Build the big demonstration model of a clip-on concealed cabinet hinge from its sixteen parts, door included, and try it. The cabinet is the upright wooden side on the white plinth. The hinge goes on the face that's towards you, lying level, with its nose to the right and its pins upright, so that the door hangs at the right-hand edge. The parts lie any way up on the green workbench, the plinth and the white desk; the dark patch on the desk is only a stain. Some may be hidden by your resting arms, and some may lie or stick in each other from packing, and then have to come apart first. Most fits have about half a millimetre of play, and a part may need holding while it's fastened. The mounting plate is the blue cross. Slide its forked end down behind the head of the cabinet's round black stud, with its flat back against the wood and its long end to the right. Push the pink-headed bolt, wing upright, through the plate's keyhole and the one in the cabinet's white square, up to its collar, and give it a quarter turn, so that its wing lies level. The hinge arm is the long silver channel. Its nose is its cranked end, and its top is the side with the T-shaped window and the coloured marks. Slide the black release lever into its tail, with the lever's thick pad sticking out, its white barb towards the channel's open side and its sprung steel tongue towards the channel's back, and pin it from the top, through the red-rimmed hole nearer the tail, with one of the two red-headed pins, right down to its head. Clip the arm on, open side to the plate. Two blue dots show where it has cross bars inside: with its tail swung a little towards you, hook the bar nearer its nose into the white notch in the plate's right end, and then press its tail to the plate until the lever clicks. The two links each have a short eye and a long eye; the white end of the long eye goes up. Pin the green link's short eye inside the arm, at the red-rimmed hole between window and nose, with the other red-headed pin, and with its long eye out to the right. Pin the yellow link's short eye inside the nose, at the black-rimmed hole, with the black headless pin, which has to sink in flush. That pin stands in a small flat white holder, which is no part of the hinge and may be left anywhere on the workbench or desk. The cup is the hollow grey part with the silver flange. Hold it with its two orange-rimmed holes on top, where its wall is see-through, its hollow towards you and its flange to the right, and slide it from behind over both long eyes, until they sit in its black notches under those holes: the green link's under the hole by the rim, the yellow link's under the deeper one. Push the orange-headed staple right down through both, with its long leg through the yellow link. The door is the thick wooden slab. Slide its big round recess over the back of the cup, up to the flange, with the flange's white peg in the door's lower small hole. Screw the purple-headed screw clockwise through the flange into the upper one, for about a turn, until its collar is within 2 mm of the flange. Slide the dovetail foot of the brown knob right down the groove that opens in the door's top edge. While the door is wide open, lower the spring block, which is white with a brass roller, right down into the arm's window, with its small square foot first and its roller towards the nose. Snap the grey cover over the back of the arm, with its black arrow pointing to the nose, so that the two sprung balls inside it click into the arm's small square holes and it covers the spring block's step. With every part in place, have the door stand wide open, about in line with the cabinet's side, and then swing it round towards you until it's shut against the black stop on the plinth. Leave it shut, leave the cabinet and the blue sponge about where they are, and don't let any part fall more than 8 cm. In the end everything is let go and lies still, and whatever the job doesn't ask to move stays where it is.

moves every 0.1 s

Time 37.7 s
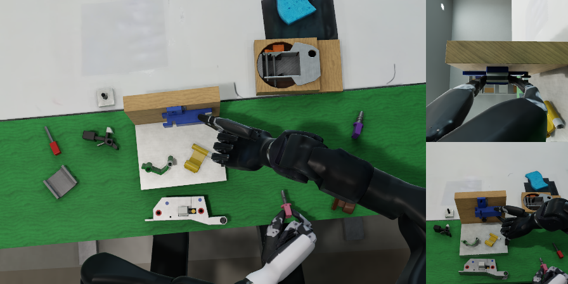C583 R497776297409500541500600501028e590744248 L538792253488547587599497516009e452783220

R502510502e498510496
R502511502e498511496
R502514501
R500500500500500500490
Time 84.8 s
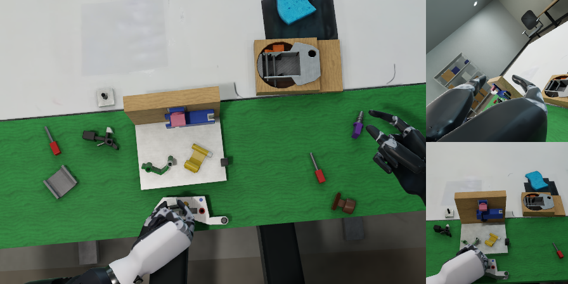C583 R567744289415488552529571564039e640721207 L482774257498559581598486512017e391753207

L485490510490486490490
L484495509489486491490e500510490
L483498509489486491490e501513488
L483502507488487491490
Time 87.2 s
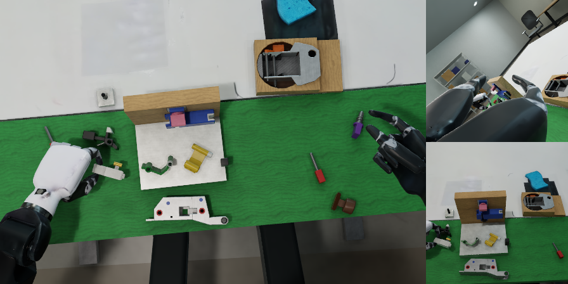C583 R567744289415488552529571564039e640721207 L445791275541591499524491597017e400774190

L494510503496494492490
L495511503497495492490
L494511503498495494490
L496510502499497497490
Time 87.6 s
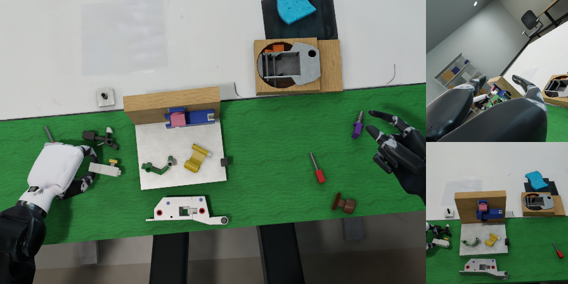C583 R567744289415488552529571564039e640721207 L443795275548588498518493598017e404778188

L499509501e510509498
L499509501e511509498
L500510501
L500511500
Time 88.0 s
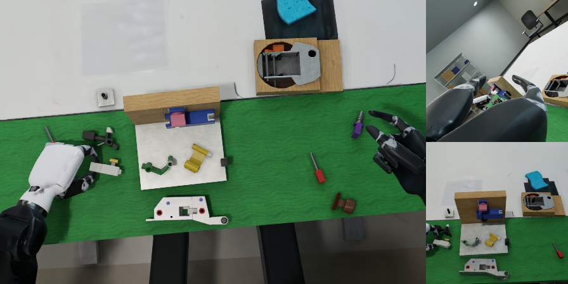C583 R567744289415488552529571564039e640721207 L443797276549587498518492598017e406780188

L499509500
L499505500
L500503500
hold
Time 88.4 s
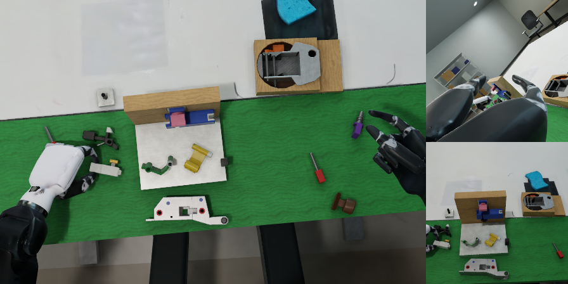C583 R567744289415488552529571564039e640721207 L443799276549587498517493598017e407780187

hold
hold
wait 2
L499504500
L499506500
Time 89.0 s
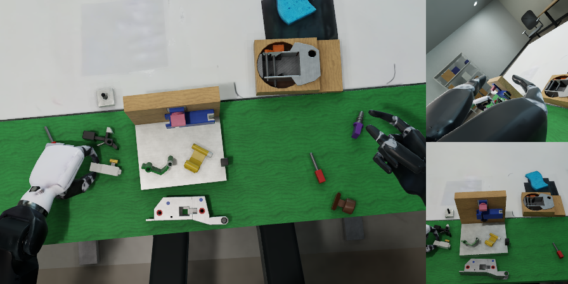C583 R567744289415488552529571564039e640721207 L442799276549587498517492598017e407781187

L500508500
L500509500
L501509499
L500509499
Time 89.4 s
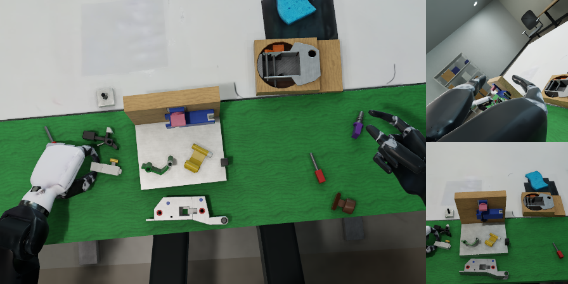C583 R567744289415488552529571564039e640721207 L442801276549587499517491598017e407781186

L500508499
L500500500500500500490
L500500500
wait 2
L500501500500500500523
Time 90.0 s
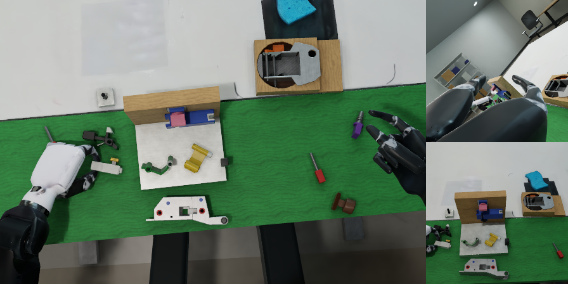C583 R567744289415488552529571564039e640721207 L443801277550587500517490598017e408781186

L500501500500500500523
L500501499500500500515
hold
hold
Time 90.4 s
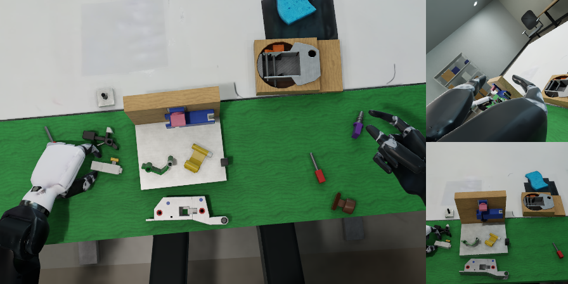C583 R567744289415488552529571564039e640721207 L443801277550587500517490598028e408782186

hold
hold
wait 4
L496491501
L493481501
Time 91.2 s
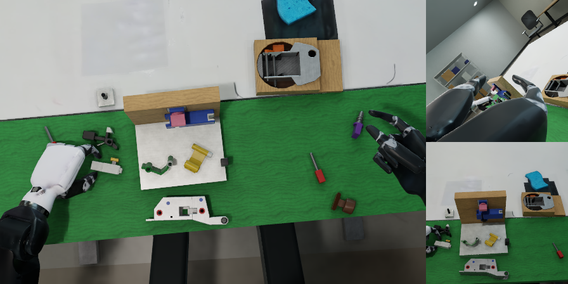C583 R567744289415488552529571564039e640721207 L442801276550587499517491598028e407781187

L491472506499500498512
L489464514500499497512
L488467523499499493508
L490475527498500490500
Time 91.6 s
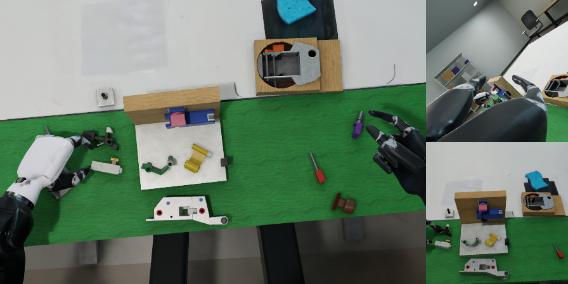C583 R567744289415488552529571564039e640721207 L439792280556583496517494598036e404777192

L490482526498500491500
L492491523499499492500
L494497519500499493500
L496502515500499494500
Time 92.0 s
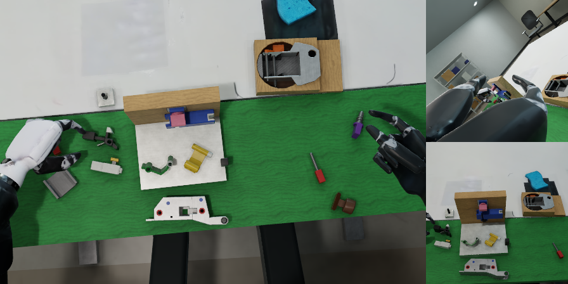C583 R567744289415488552529571564039e640721207 L436791286564577493516495599036e404775198

L498501512500499495500
L499500511500499496500
L499499511501499496500
L499498510501500496500
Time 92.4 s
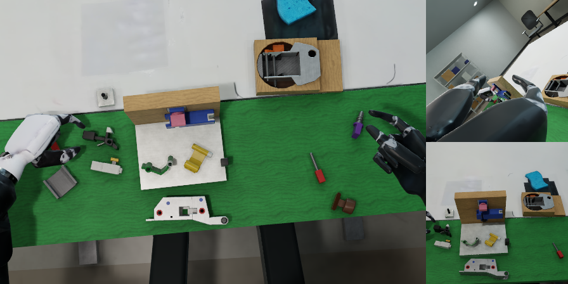C583 R567744289415488552529571564039e640721207 L435793289567574493515496599036e406775201

L499499510500500496500
L499498509500499496500
L500496507
L501495504
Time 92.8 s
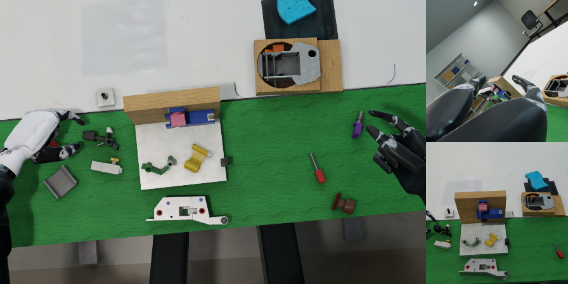C583 R567744289415488552529571564039e640721207 L435794291569572492515496599036e406774202

L501495503
L501495503
L501495503
L501495503
L501495503
L500496503
L500497502
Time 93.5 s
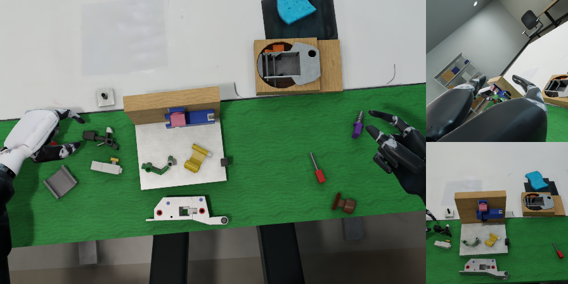C583 R567744289415488552529571564039e640721207 L435793292570571493515495599037e406774203

hold
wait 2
L502504500
L505508500501501500500
L506512499
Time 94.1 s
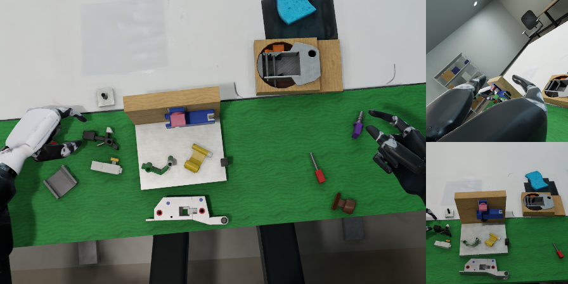C583 R567744289415488552529571564039e640721207 L436793292571571494515493599037e407775203

L505512498
L505512497
L503509498
L503509498
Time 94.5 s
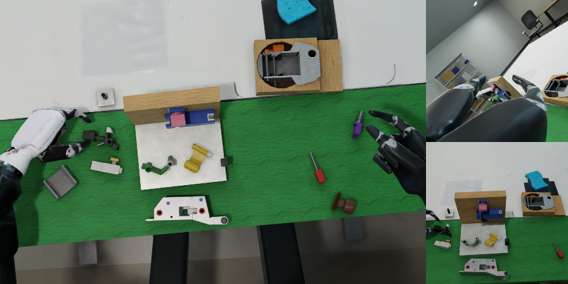C583 R567744289415488552529571564039e640721207 L438795292571571494515493599037e408776203

L502510498
L504511498e498500497
L504511497e497499498
L502508497
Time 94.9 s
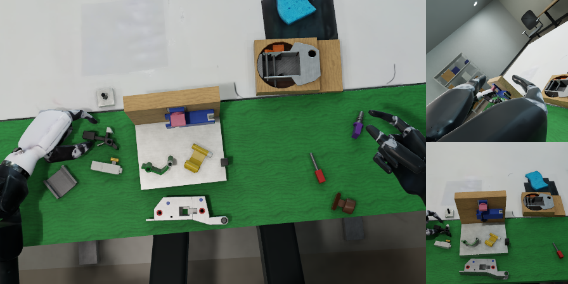C583 R567744289415488552529571564039e640721207 L440798292571571494516493598037e409776202

L498505498
L498502499
L499502499
L499502498
L499502498
L499502499
L499503499
L499502499
L499502498
L499502499
L500502499
L500502499
L500502499
hold
L500502499
L500502499
hold
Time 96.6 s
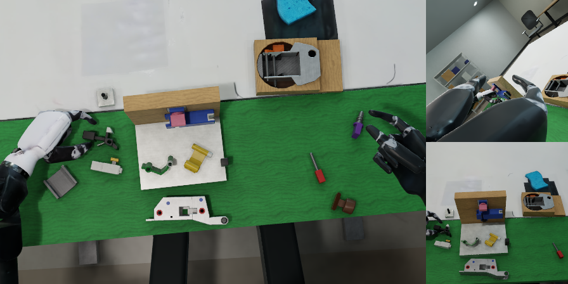C583 R567744289415488552529571564039e640721207 L440798292570571494516493599037e408776202

L499501499499500500460
L499501499499500500460
L499500500500500500486
L500500500500500500490
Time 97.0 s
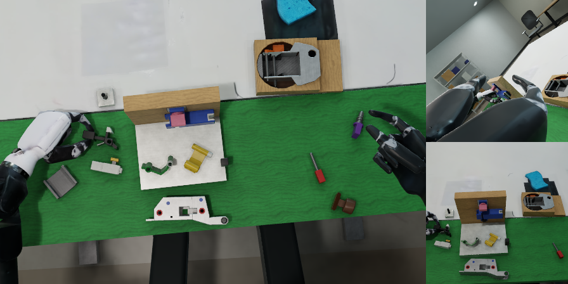C583 R567744289415488552529571564039e640721207 L439799292570571494515494599015e408776202

L500500500500500501490
L499500500500500501490
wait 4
L500490498
L501480496
L505476489501501499490
L507477483
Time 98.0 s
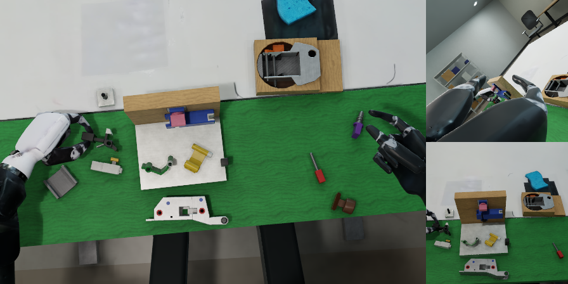C583 R567744289415488552529571564039e640721207 L440793289570571493515494599015e406776200

L509488472
L511495464500499500490
L513499460
L513501459499497500490
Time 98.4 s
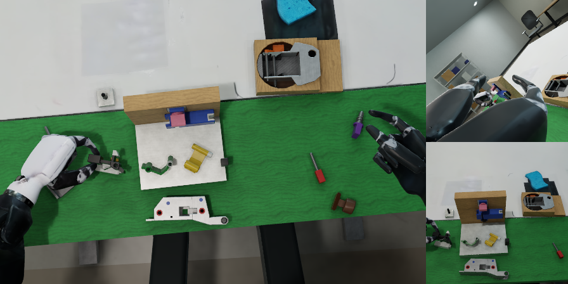C583 R567744289415488552529571564039e640721207 L445790277570571495513494599015e405779189

L512502460500495500490
L512502462500494500490
L509502473500496500490
L508501478500496499490e519516479
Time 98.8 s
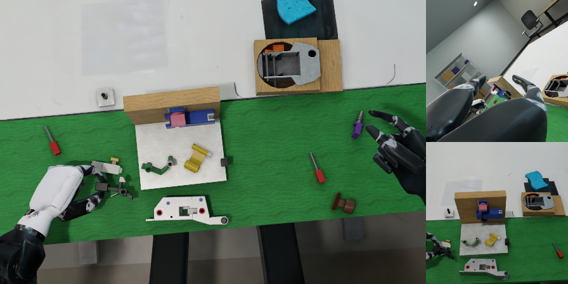C583 R567744289415488552529571564040e640721207 L448791265569572499507495600015e407782177

L506499482501494499490e525519481
L509498482501494498490
L508499484500496498490
L506499487500497499490e523513490
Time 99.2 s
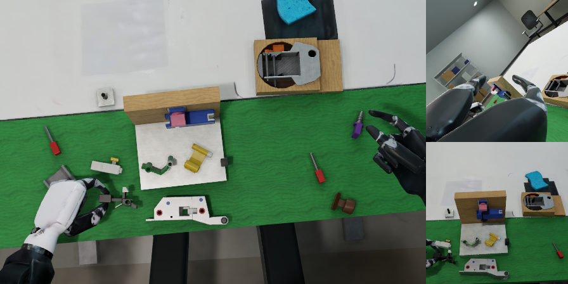C583 R567744289415488552529571564040e640721207 L449791259569572504500494600015e414787171

L503499490500497499490e526515493
L506497492501497498490
L505498493501497499490
L504499492500497499490e521510495
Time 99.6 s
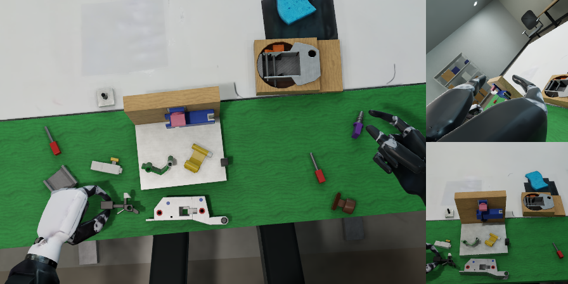C583 R567744289415488552529571564040e640721207 L450790256569572507496494600015e421791169

L503499492e524511497
L504498496
L502498499
hold
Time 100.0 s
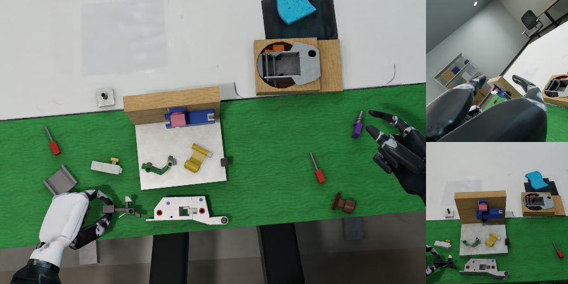C583 R567744289415488552529571564040e640721207 L451790255570571508494494600015e426793168

hold
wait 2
R499504506505499493530
R498509512510498487530
R494510515512498485516
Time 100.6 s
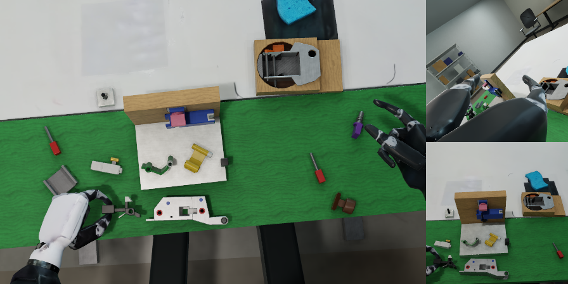C583 R568746292414494550537561570065e639722208 L451790255570571508494494600015e426793168

R489506515513497486500
R487504515513496486500
R487504515512496486500
R486502514513496487500
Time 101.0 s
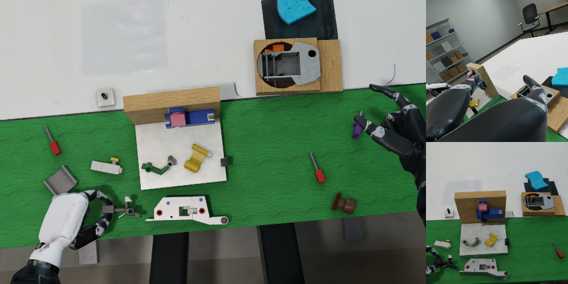C583 R566748298412504546545537581065e636726213 L451790255570571508494494600015e426793168

R485500514514496487500
R484500512513497486500
R483500512513496486500
R482497511514495487500
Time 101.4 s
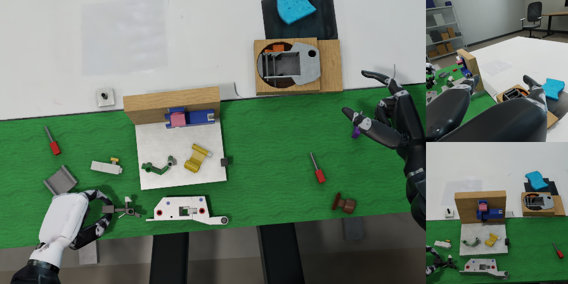C583 R561749302412514544546511588065e632729218 L451790255570571508494494600015e426793168

R482497511514496487500
R480497509514496487500
R479496509514495488500
R478495507514495488500
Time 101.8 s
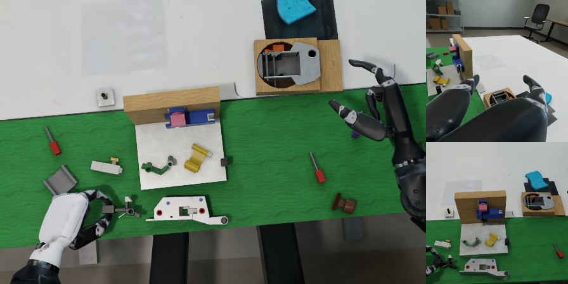C583 R555748305413523543540485590065e629732223 L451790255570571508494494600015e426793168

R478495506515495488500
R476495505515494488500
R476495505515495488500
R475493503515494488500
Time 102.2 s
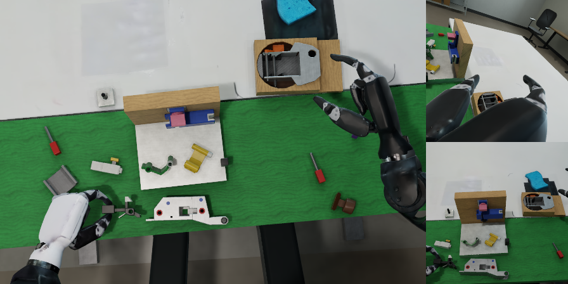C583 R548747307415530542529459587065e625733227 L451790255570571508494494600015e426793168

R474493502516494489500
R474493501516494489500
R473494499515493490500
R473493498516493490500
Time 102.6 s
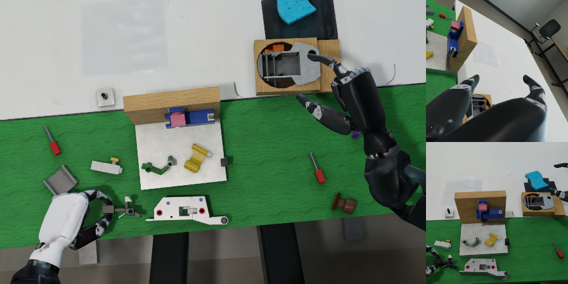C583 R539745307417535543513438577065e621734232 L451790255570571508494494600015e426793168

R473493497516493490500
R472493495516492490500
R471493493516492490500
R472493492516492491500e487505510
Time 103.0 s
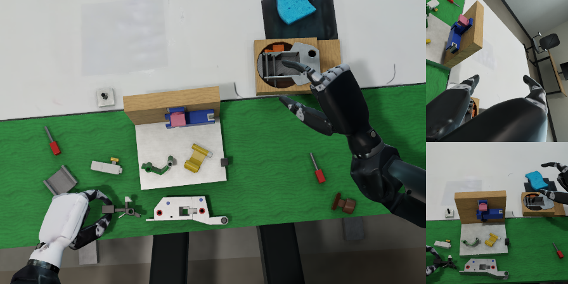C583 R530744304419539543495421561065e617733236 L451790255570571508494494600015e426793168

R471494491516491491500e487505510
R472499490515491491500
R472501488515491491500
R472498487516490492500
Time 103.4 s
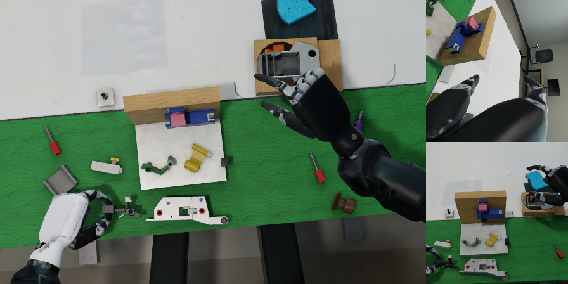C583 R521744300420541543477412541065e613734239 L451790255570571508494494600015e426793168

R473498486516490492500
R474500485516490492500
R474500484516489492500
R475501484516489492500
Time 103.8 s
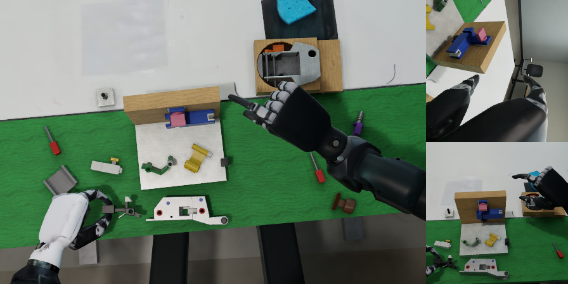C583 R513746295419542541461409517065e608733242 L451790255570571508494494600015e426793168

R475501484516489492500
R476503482516489492500
R477504481515488492500
R479506481515488492500
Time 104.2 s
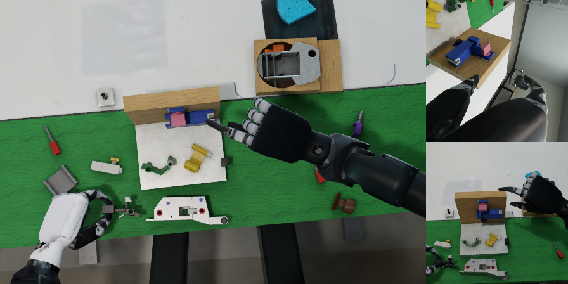C583 R505749288419544539449414491065e604732246 L451790255570571508494494600015e426793168

R480507481515488492500
R482508481515487492500
R483509481515487492500e487499507
R484509482515487492500e488499507
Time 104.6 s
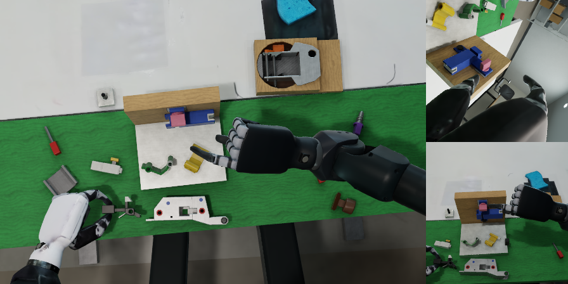C583 R500753281418546535443426465066e600730248 L451790255570571508494494600015e426793168

R486513481514487492500
R488515481514487492500
R489514481514487492500
R491514482513487492500
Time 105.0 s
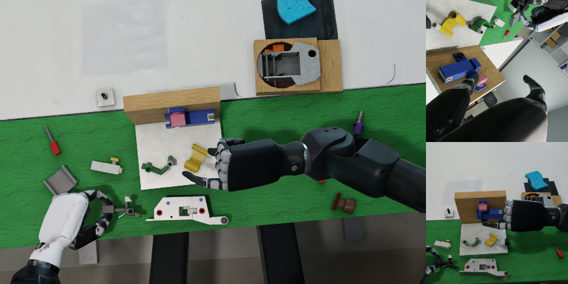C583 R497760274419549531443442442066e596729251 L451790255570571508494494600015e426793168

R492514483513486492500
R495515485514486492500
R496515486514486492500
R497516487513486491500
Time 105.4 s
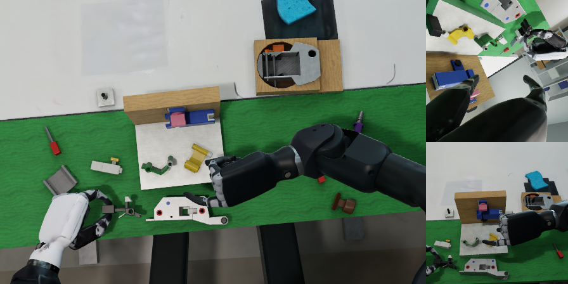C583 R496768268420554526450461423066e592726253 L451790255570571508494494600015e426793168

R499516488513486491500
R501516489513486491500
R502516490513486491500
R504516492513486491500
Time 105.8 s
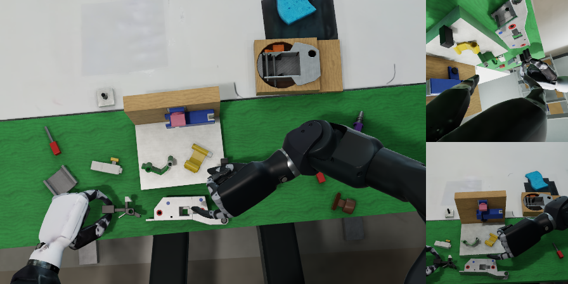C583 R499776264423560521461482409066e588722255 L451790255570571508494494600015e426793168

R505516493513485491500
R506514496511486492500
R504511498509489493500
R503508499508491495500e485487505
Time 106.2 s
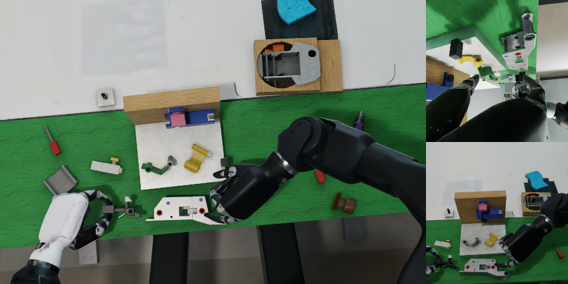C583 R503783262428567517476499403066e583719256 L451790255570571508494494600015e426793168

R500503499505494497500e488488504
R499500500505495498500
R499500501505494498500
R502504500504494497500
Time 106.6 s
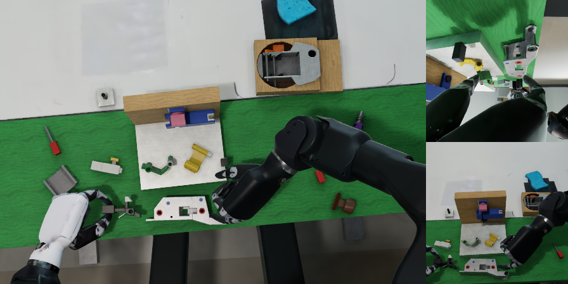C583 R504784262429569516482505402066e581716257 L451790255570571508494494600015e426793168

R502505500504495497500
R502505499504495497500
R502504499504495497500
R501502499503496499500
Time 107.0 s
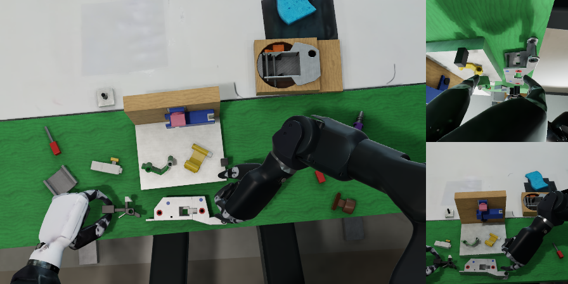C583 R506787263431571516488511401066e579715258 L451790255570571508494494600015e426793168

hold
Re494494501
Re494494501
R496497500
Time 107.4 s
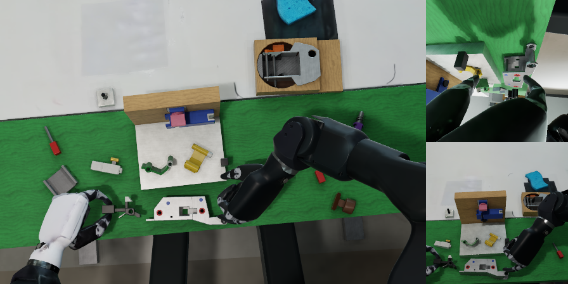C583 R507788262432571515490511401066e578714258 L451790255570571508494494600015e426793168

R495496500
R497498500
R497498500
R497498500
R497498499
R498498499
R498498499
R498499500
R498498500
R497498500
R498499499
R498499499
R498499499
R498498499
R498499499
R498499500
R498498500
R498499499
R498499499
R498499499
R498499499
R486505492
R477511485
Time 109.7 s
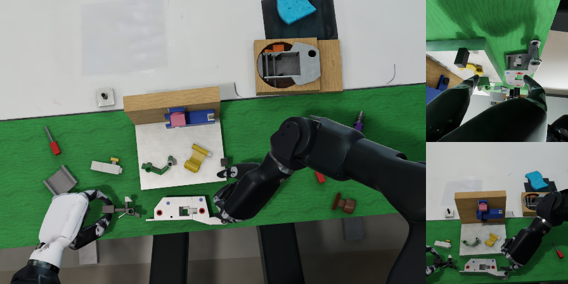C583 R504788262431571517489513402066e576714258 L451790255570571508494494600015e426793168

R480509484
R481509484
R482509488
R483509489
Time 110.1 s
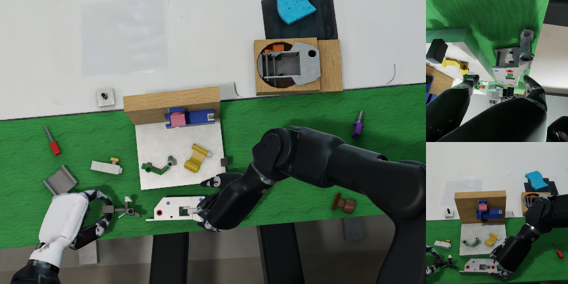C583 R497791258430570517490513401066e572717259 L451790255570571508494494600015e426793168

R486511492
R489512495
R492511497
R494510498
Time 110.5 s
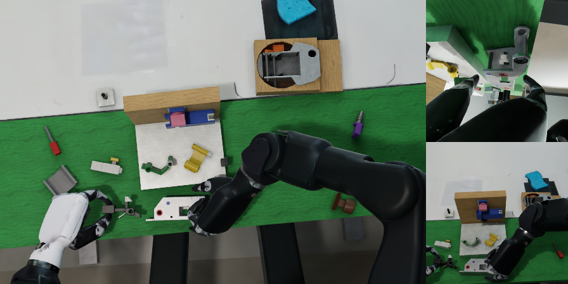C583 R493794257430570516490512401066e568720259 L451790255570571508494494600015e426793168

R495509499
R496509499
R496509499
R497508499
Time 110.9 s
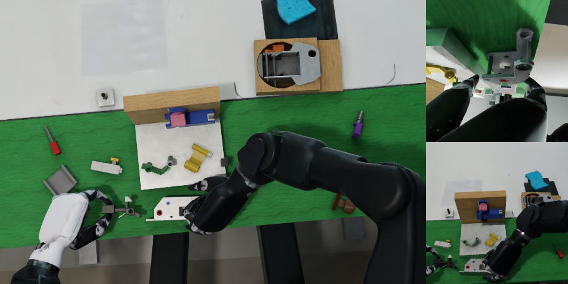C583 R491796257431570516489512401066e566722259 L451790255570571508494494600015e426793168

R498506498
R499503498e495499500
R500502499e496497500
hold
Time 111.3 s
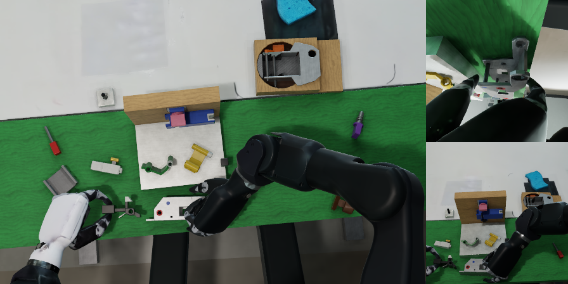C583 R492798256431571516490512401066e565723259 L451790255570571508494494600015e426793168

R498498500
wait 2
R499498500
R498496500
R499497500
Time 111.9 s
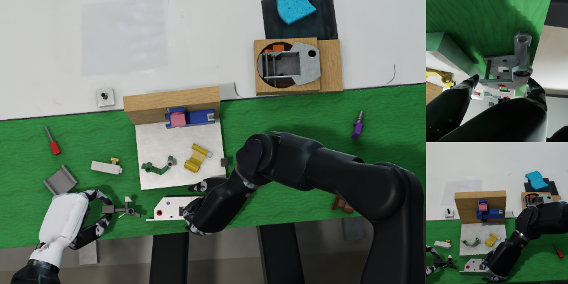C583 R491798257431571516490512401066e565722259 L451790255570571508494494600015e426793168

hold
hold
hold
R500500500500500499460
